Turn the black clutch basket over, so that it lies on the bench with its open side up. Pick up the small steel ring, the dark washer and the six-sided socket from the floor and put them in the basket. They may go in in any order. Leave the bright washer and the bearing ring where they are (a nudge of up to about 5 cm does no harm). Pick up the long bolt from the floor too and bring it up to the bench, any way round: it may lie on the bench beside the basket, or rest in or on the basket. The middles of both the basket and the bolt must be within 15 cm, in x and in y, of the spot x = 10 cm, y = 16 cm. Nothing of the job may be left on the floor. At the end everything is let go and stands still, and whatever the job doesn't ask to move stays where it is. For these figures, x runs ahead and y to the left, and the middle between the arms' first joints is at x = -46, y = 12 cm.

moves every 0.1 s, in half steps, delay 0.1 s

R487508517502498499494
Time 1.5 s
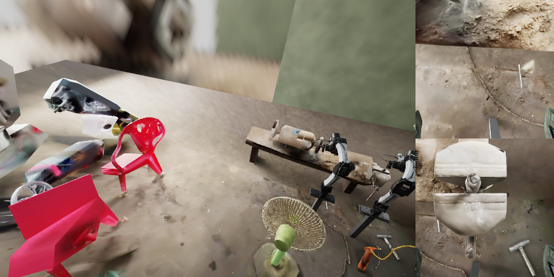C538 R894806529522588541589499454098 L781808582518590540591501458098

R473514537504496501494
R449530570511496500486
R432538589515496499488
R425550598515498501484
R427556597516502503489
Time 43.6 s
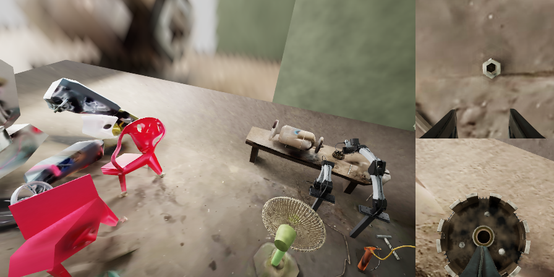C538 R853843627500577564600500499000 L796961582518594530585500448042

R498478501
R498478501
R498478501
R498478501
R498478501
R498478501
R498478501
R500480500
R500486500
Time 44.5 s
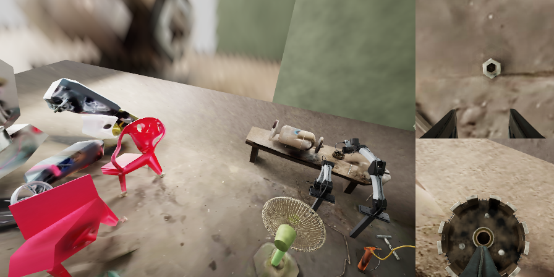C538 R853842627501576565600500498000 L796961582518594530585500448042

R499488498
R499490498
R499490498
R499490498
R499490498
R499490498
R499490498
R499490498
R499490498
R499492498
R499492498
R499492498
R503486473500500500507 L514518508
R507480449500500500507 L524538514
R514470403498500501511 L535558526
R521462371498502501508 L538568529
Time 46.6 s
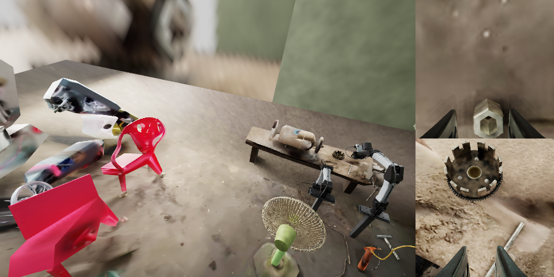C538 R856828591503577564600499496026 L802977589519593530585499447042

R531490342489498500508 L495520481497496503500
R539494345490500502510 L492520473495496504500
R545498349490500502507 L488526466493498505500
R558508355490502502508 L488524466493498505500
R566516359491500503505 L486524467493498505500
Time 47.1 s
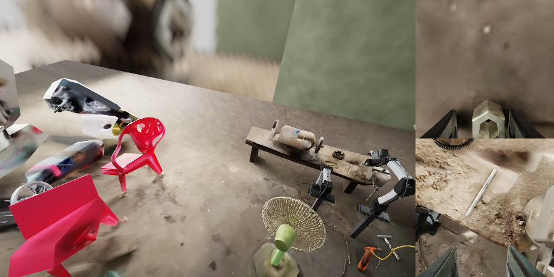C538 R866820557507580560600498490042 L801978588519594530585500447042

R577524367491500503500 L497512486499498503500
R581528377493498505500 L506500504502498499500
R585540388493496505500 L505500502502498499495
R589548395494494507500 L505502502502498499495
R587568406495492508500 L506502500500498500494
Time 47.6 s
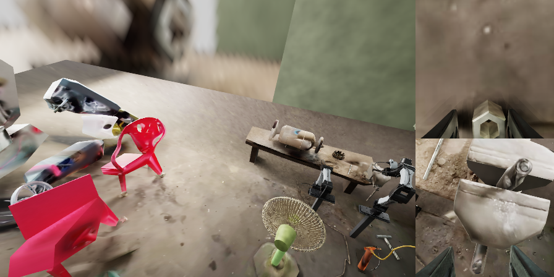C538 R887821527515582555597498476045 L801979588519594530585500447039

R587584417496490508500 L506502500500498500494
R577616431495490510500 L506502500500498500494
R570632442497492510500 L506502498500498500494
R557652458498494511500 L506502498500498500494
R544664469498496511500 L505502496500498500494
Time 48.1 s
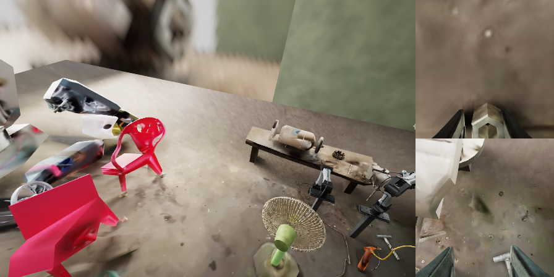C538 R909838510518585550595498469045 L802978589519593530585500447028

R530672478498498513500 L503502497500498500494
R523676481497500516500 L505502496500498500494
R519678487496502518500 L504502494500498500494
R514680491497504520500 L504502494500498500494
R510682498496506518500 L501476491500498500495
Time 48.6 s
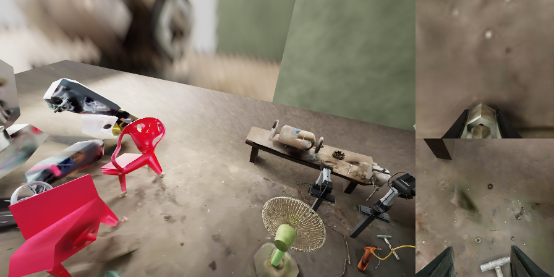C538 R922869508519586548595497468045 L802978589519593531585500447021

R507682502496506518500 L499450485500498500495
R500680513494506519500 L497400474499498503507
R497678520494506519500 L506356483
R497672537496506518500 L523330487510496498500
R509662548497506514500 L524330472509494501500
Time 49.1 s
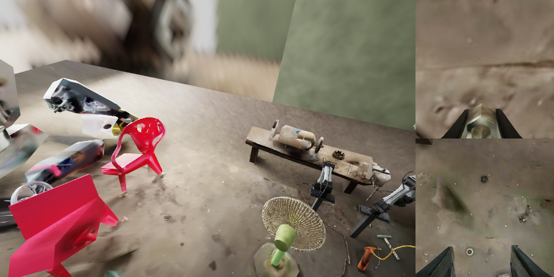C538 R931904511518587545594498465045 L797965578515596524585500447021

R514656555498504511500 L515340448505494507500
R511656558497504510500 L507346438503492509500
R509656559497504510500 L509342448505490509500
R507658559497504510500 L513336461510488505500
R506656557498506507500 L523330487515488499500
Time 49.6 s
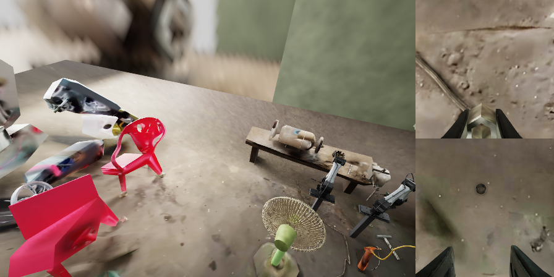C538 R939934526518588544594498465045 L798934563509598519583503445021

R505656556498506507500 L529328502517490494500
R497632539496504508500 L537328527524492489500
R491610527496504508500 L542330540524496485500
R482570504497504510500 L545336554526498484500
R475546490497504510500 L558332572529500481500
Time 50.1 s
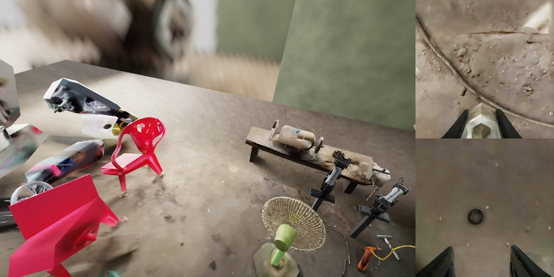C538 R945957539520587544593497464045 L802900561509597523584504446021

R468534482495502510500 L564328581530500478500
R465534481495500510500 L559328579529502481500
R465534481497500510500 L557330581529504481500
R463534481497500510500 L556332584527506481500
R463534481497500510500 L564340594527506481500
